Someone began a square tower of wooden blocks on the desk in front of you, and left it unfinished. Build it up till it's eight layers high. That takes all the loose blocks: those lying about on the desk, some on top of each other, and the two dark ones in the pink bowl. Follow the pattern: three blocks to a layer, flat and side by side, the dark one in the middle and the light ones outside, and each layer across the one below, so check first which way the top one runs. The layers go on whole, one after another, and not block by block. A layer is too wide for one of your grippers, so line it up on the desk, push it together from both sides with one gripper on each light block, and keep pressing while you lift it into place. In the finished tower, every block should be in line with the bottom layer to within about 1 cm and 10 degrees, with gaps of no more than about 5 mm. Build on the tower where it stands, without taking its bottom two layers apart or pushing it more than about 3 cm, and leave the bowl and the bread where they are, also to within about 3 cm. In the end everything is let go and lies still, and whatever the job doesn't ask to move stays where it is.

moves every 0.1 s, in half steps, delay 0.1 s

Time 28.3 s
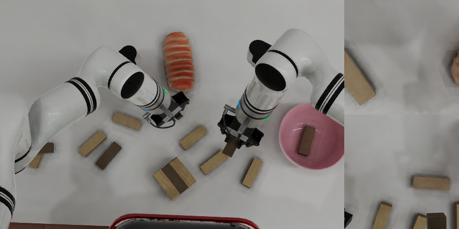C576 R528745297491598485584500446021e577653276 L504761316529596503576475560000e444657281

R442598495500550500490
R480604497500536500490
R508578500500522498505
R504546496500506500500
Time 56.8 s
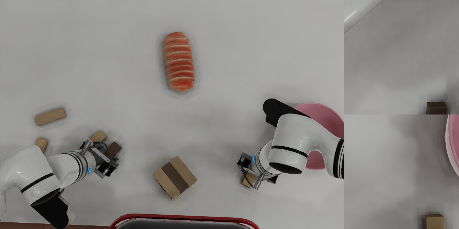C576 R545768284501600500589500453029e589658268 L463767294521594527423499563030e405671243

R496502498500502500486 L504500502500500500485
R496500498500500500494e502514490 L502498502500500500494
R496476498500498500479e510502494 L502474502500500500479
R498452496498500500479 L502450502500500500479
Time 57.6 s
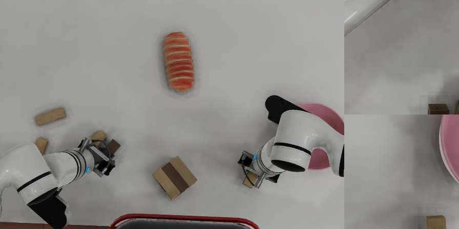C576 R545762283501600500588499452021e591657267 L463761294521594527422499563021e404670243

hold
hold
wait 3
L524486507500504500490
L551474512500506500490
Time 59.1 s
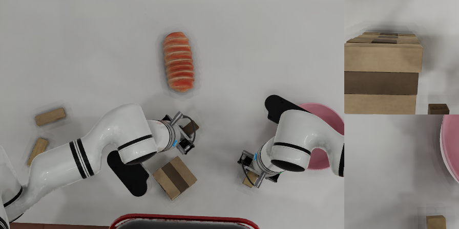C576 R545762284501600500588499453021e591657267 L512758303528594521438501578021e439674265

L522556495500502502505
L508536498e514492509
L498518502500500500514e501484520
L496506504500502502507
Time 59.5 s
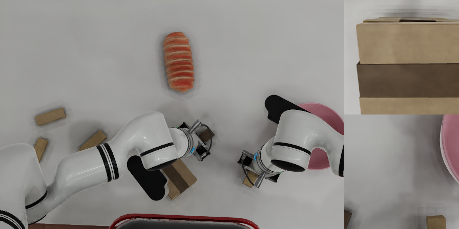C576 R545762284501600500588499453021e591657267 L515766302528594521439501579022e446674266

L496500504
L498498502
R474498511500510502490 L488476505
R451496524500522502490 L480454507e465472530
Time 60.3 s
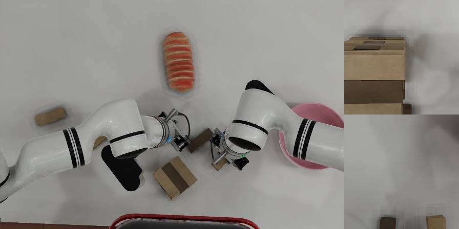C576 R527761293500600500569500427021e575661272 L501758307527594521438500578036e431667271

R473538513500516498505 L368482510500492500500
R490528506 L368482494500490500500
R502516504500500500514 L371482474500492500500e397478433
R502506502500500500506 L374482468500492500500e404474422
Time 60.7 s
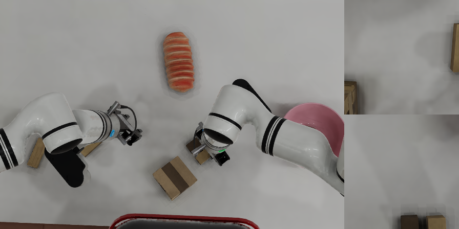C576 R521767296500600500561500421022e565664272 L475754308526594523434500575036e410661264

R500498500 L403488470500494500500
R498496500 L429490479500496500500
R498480500 L467494489
R500466500 L486498499
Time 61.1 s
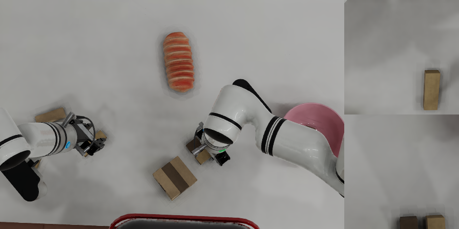C576 R521766295501600500561500421027e565663273 L456752303525594523432500573036e397657253

R500460502
R500462502e513474517
R498476502e507480514
R500492504
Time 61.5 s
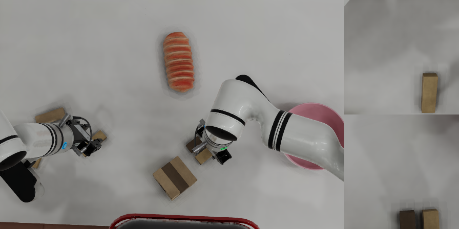C576 R521760296500600500561500421027e567660274 L457752303525594523432500573036e396656253

hold
hold
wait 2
R504502496496538506473 L496522496
R506504490493574512473 L492544492
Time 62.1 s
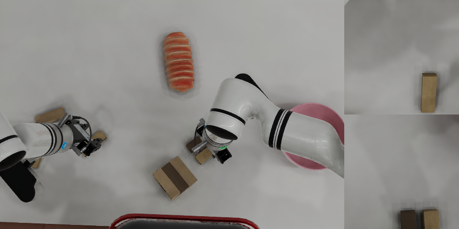C576 R521760296499600500557500418022e568660274 L456752303525594524432500573036e396657253

R509504488491584514484 L489566484
R508502490491584514500 L491572486
R508504492491584514500 L496554490
R506504492493584514500 L500534492
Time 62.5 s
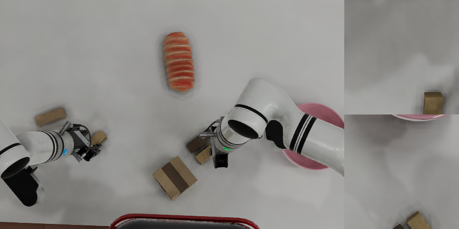C576 R522760293489599497500497400000e576664269 L454764302525594524432500573036e398661250

R506504490493584514500 L502516498500500498479
R505502488493584516500 L502508496500500500479
R508504490493584514500 L500504496500498500486
R508504490493584514500 L502502494498500500494
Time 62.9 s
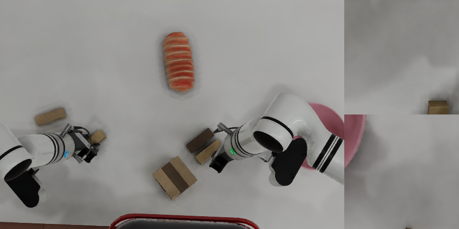C576 R524761291477597503435487425000e584671259 L454766302525594525432499573021e399662250

R502502492494548510500e510530450 L502478494498500500480
R498500494498510504500e499516476 L500454496498500500480
L500464502500500500480
L500486502e498500494
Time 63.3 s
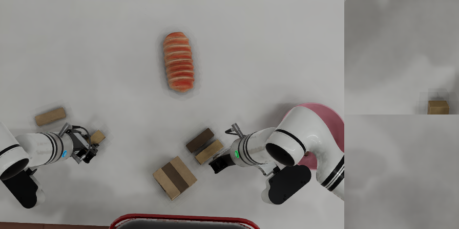C576 R524762290474596506422482440000e586675252 L455762301525594523431500573021e398661250

Le502506492
hold
hold
hold
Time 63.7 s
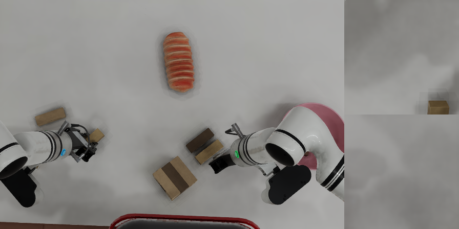C576 R524762290474596506422483440000e586675252 L454761301525594523431500573021e398661250

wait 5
L528500505
L556498510500502500490
L603494517502506498490
L625494522502508500490
L645494522500510498490
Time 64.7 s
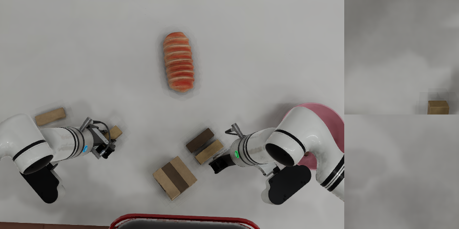C576 R524762290474596506422483440000e586675252 L472760304526594523433500574021e409666256

L641494524500510500490
L639494524500508500490e620524547
L641494524500508500490e628512540
L611516517
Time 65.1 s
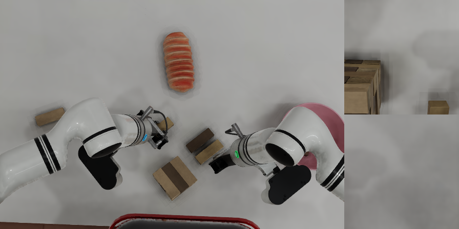C576 R524762290474596506422483440000e586675252 L500759308527594521438500578021e430671266

L581538514500504502490
L534542508500502502505
L514530503
L496518502500500500514e503490512
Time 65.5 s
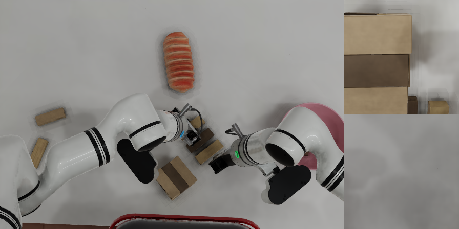C576 R524762290474596506422483440000e586675252 L510766310528594521439500579021e443671269

L498508500500500500506e499486516
L496498504
L496496504
L498480504502504502500
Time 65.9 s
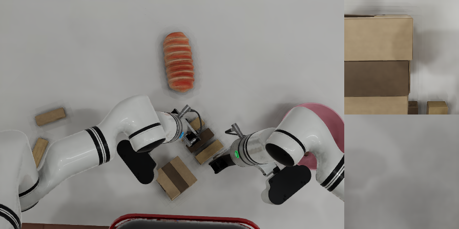C576 R524762290474596506422483440000e586675252 L511766310528594521439501579028e443670270

L496464504502508502500
L496468508512542505500e479466531
L493482514523574511500e478460535
L485494519527584513473
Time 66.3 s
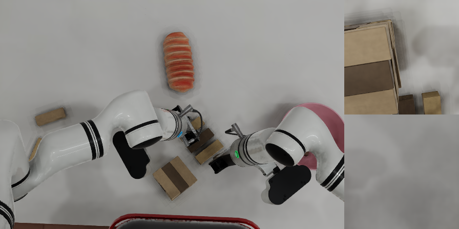C576 R524762290474596506422483440000e586675252 L510761311530593520465491593028e440666274

L489498517525584513473
L489502517525584513484
L489502519525584513500
L487506519525582513500
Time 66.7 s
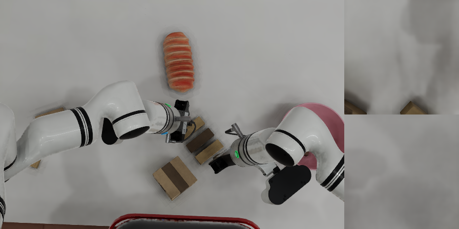C576 R524762290474596506422483440000e585675252 L509761312533593516530474592000e438660278

L487506519525582511500
R502518500 L487514519518566509500
R502536498 L489522519514550509500
R504538496 L494528510508526504500
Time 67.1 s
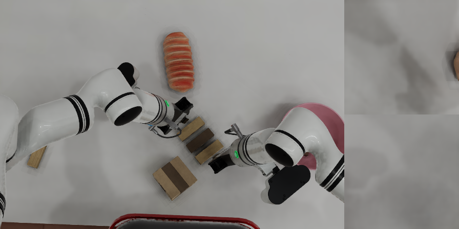C576 R524764290474596506423483439000e585675252 L507764315534593512570466563000e439658280

R502530498 L502528504
R496516508 L504518496
R491506512 L511506487
R485500519 L515500483
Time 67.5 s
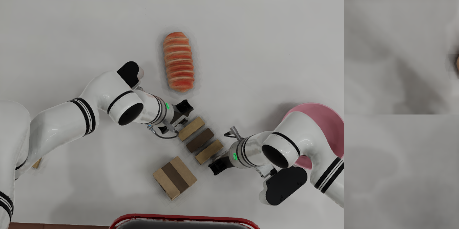C576 R524769291474596506422483440000e583676251 L507768314534593512574466558000e442660278

R485500519 L517500481
R489500517 L515498485
R489498515 L511498487
R492498508 L508500494
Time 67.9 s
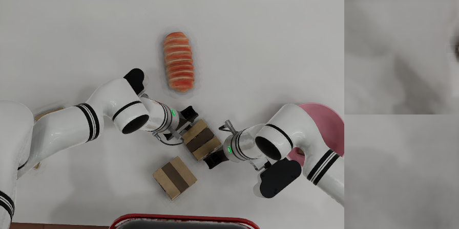C576 R522769294474596506422483440000e580676254 L510768311534593512574466558000e443660278

R496498504 L504500498
R496498502 L504500498
R496498504 L504498498
R496498504 L504498498
R496498504 L504498498
R496498504
R496498502
R496498502
R496498502
R496486502 L502486496
R494472500 L502474494
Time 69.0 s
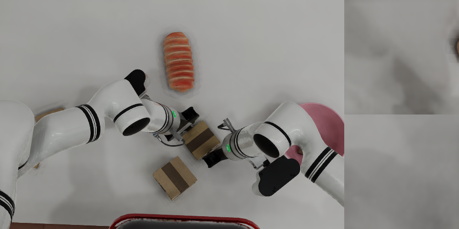C576 R522768294474597505422483440000e580675255 L510767311534593512574466558000e442659279

R494446498 L500448492
R492426496 L497430488
R485414489 L491416480
R481412481 L487412475
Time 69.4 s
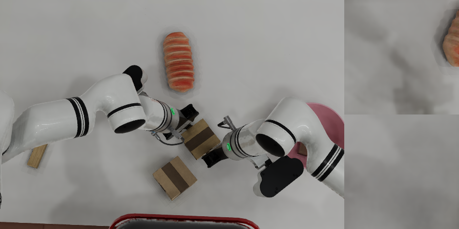C576 R520757292474597505422482440000e582674256 L509757309533593513574466558000e437653282

R468436457 L474436451
R457462440 L463462432e437494487
R449486426502498502500 L452488416e435514473
R449496428 L454496418
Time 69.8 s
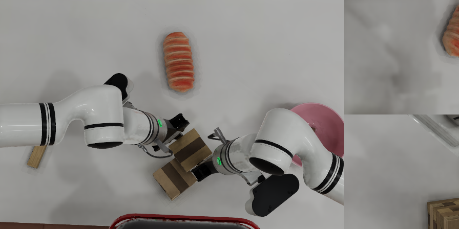C576 R512746281474596506422482441000e580674256 L501746298533593513574466558000e425648282

R461504444 L467502435
R474506461 L478506453
R489504486e494500504 L491504476
Re498494508 L499502488
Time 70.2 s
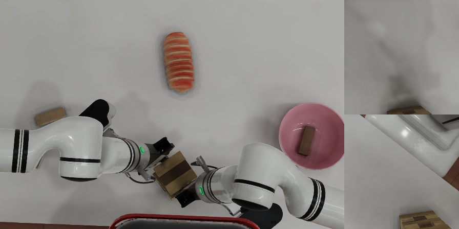C576 R507747272474596505422482440000e577678253 L496746289533593513574466557000e418650278

R500500508
R500500506 L504500496
R500500506 L504500496
R500500506 L504500496
R502500506 L504500496
R502500506 L504500496
R504506508502496500500 L504506496500496500500
R504512508502492500500 L504512494500490500500
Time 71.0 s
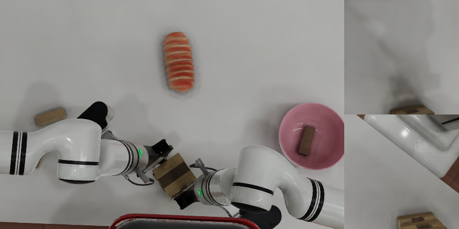C576 R506747272473596505423482439000e577677254 L495747289533593513574466558000e417651277

R506514506 L504514492
R504512504 L504512494
R504508502e509490512 L502506500
R508504500e511488512 L500500504
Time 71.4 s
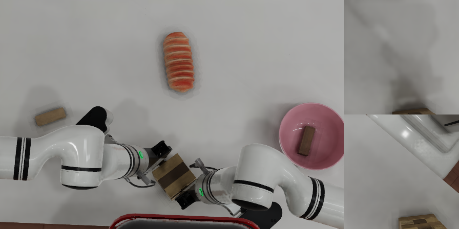C576 R507749272473596505424482437000e578677254 L495749289532594515572466561000e418653276

R514498493 L494498510e488502493
R515496487 L489496519e486500493
R544500500504478490537 L463502530496486502537
R571502515505456482537 L438506539494474506537
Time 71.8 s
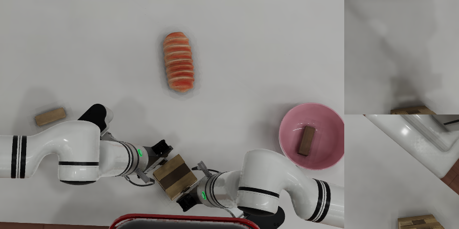C576 R508748271472596505427482434004e581674256 L494748289534593513571466561004e416653275

R594502532511440477529 L402512554490454510529
R600502534513430475509 L381514563487436513510
R600504532513426471500 L367514570483428517500
R594502532513426471500 L373512566483428517500
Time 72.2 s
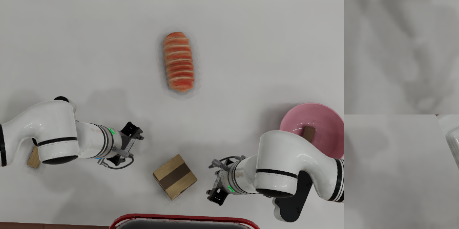C576 R526748277487599504470499404036e588663264 L474750299521597512542479588036e410650273

R592500532513426473500 L375512566483426517500e488498493
R593500530513426473500 L375512564483426515500e496500496
R591500526513426473500e528462505 L371512562483426515500
R589500528515426473500e530466499 L369510562483428515500
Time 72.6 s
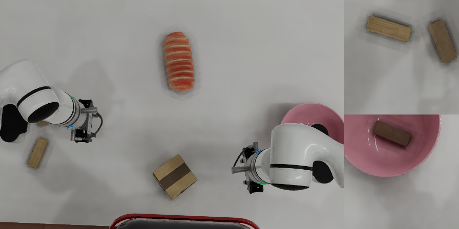C576 R542748283500599510527510404036e593653268 L451753311507600506494495600036e409649273

R589500528515426473500 L392508553489446513500
R593498528513426473500 L422506538492464508500
R597498530513426473500 L461504518494484504500
R601498532513426473500e560470455 L480500509498494502500
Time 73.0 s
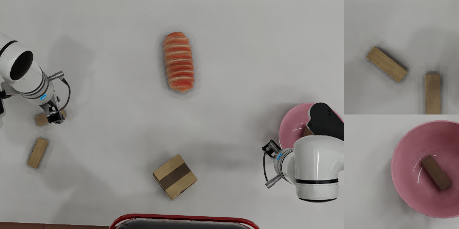C576 R556747289507597522571511430036e599646267 L436754318501600501468500595036e411649275

R593500526511438477500e562482443 L494500500
R585500520509454482500 L490500500
R552500510506476490500 L488500501
R526502499500494496500e513498483 L488500503
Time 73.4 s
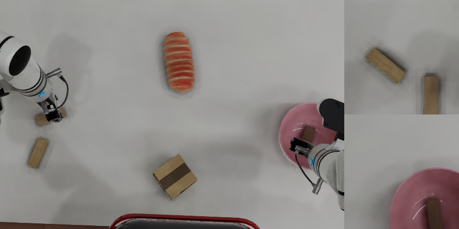C576 R571747295508594533594504466036e609640260 L436754318501600500467500594036e412649275

R510502496 L490500502
R512502495 L494500500
R514502495 L496500500
R514502495
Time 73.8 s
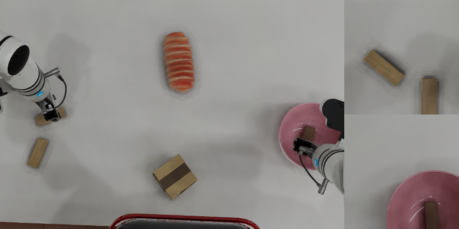C576 R572747295507594533595504468036e610640258 L435754319501600500466500594036e412649275

R510502498
R506502498
R504502498
hold
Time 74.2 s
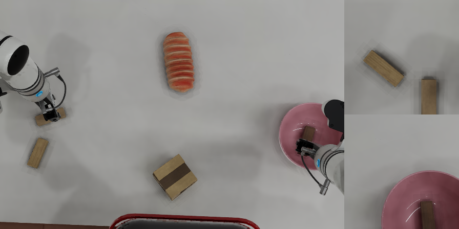C576 R573747295509594533594503467036e610640258 L434754319500600500466500594036e412649275

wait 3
R505524514 L490520496
R507548526 L480540493
R511568532e487562483 L477558487
R509578532e483574477 L479564489
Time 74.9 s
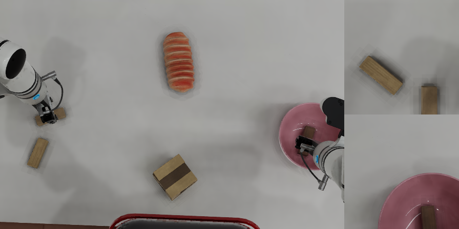C576 R575755299509594533595502469036e609645257 L431760318500600500467500594036e413652274

R507562518 L490550492
R500538508 L498532496
R498516502500502500478 L504516500500500500479
R498506500500500500478e499520482 L504506500500500500479
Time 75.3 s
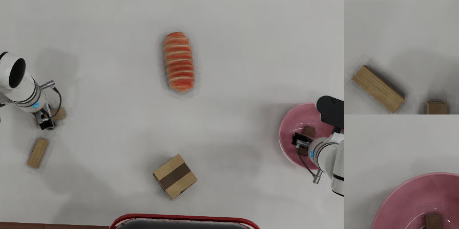C576 R576764301509594533594502467029e607653254 L429768317500600500466500594030e415656273

R498500500500500500486e503518480 L504500502500500500485
R500500500500504500494 L504500502500500500494
R500468500500502500479 L504476502500500500479
R498436500500500500479 L504452500500500500479
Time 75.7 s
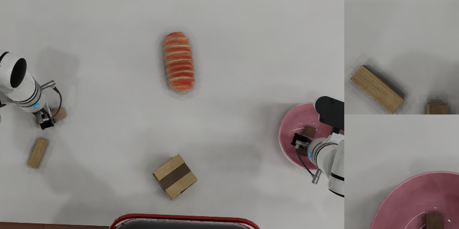C576 R576763301510594532594502467021e607655252 L429767317500600500466500594021e416656273

R498448504502498500480 L498464502502502500480
R496480504 L498488500
hold
hold
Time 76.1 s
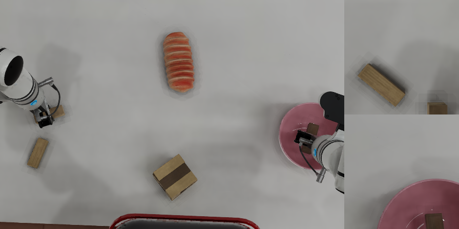C576 R575756301509594533594502467021e609650253 L430762317500600500467500594021e412653273

hold
hold
hold
hold
L526498495500512500490
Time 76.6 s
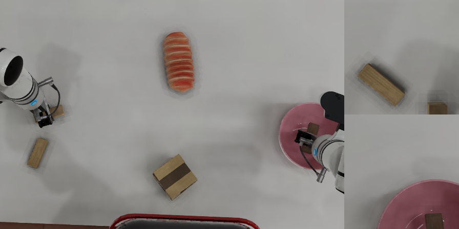C576 R575756301510594533594502467021e609650253 L430762317500600500467500594021e413653273

L552498490500524500490
L597496484498548500490
L623496477498566500490
L637496474500574498490
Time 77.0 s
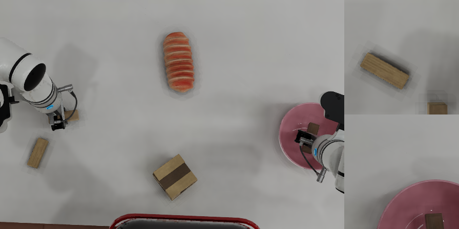C576 R575756301510594533594502467021e609650253 L445761314500600500496500600021e418653276

L629496472500576498490
L627496472498576500490
L627494474500576500490
L629496474500574500490
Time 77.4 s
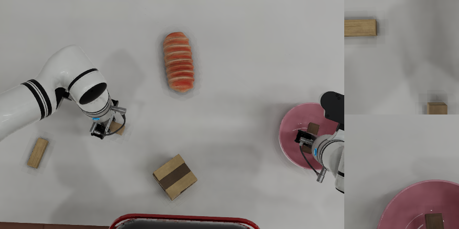C576 R575756301510594533594502467021e609650253 L471760309500600500549500587021e432654280

L629500474500572500490
L599520478498552500490
L565538485500532500490
R500472500 L526538495500512502505
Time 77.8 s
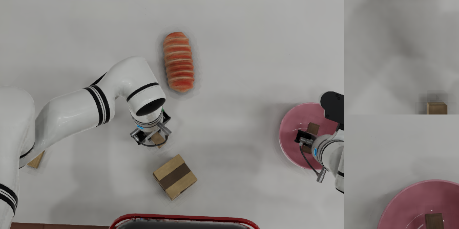C576 R575756301510594533594502467021e610649253 L491764305500600500578500562021e447656281

R500442500500496500490 L512530497
R450436510502482500490 L500516500500500500514
R403446514500472500490e468500545 L502506498500500500506
R360470514500464502490e441526559 L502498496
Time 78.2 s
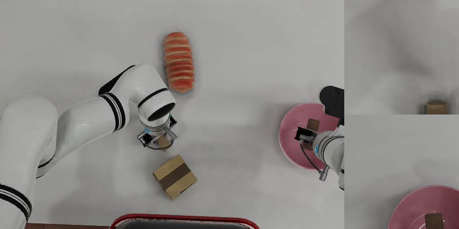C576 R570746302508594534597501475021e609646256 L492767305500600500579500561026e452658280

R359490516500466500490 L502496498
R354500514500462500490 L488472497500506500500
R359500516500460498490 L470452495500510500500
R358500514500460498490 L415458486500530500510
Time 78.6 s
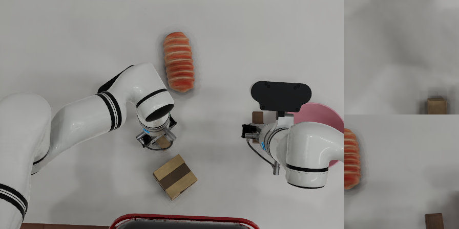C576 R537744305497594534600501505021e591651270 L490762304500600500581500559028e444655280

R358500514500460500490 L373472474500548500510
R358500502500462500490e401514530 L346484469500556502507
R360500492502462500490e397514521 L352486469498562500500
R359502470500462500490 L352486469498562500500
